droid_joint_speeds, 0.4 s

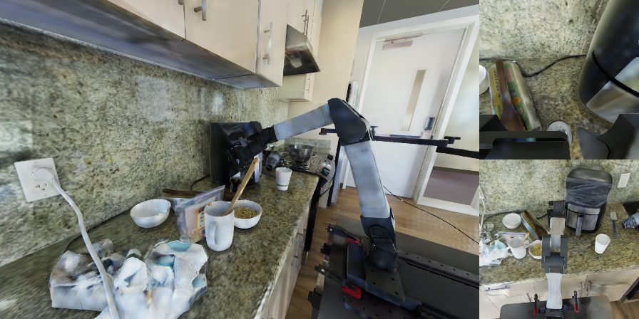R joints -9 112 89 -16 -7 -5, 525 -66 137, 78 0 -62, 0 -100 0, 61. Camera 127 526 392, 52 -81 -26, -84 -54 2

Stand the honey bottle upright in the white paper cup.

[-0.01, 0.00, -0.01, 0.01, -0.02, 0.00, 0.72]
